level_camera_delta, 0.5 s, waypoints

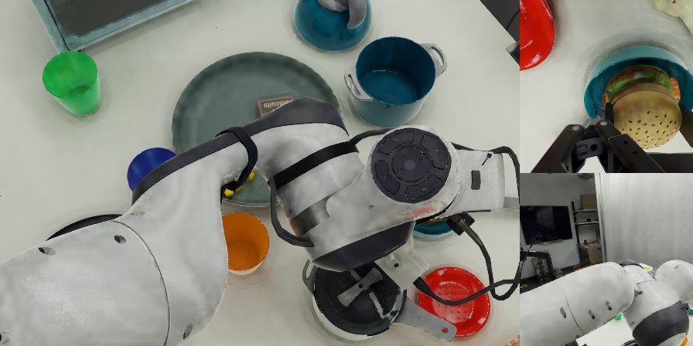R 232 869 322, 30 92 26, -66 0 75, 61. Camera 918, 0 93 38, 100 0 0

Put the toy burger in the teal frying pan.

R503501500500501500460
